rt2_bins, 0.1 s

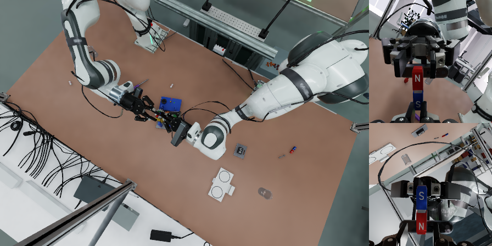R 531 -3 330, -5 99 -11, -86 2 51, 35. L 500 8 284, -8 -99 -11, -85 1 52, 11. Camera 594 201 971, -16 -10 -98, -51 86 -1

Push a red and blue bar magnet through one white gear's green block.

0 128 128 128 128 128 128 157 128 128 128 128 128 128 255
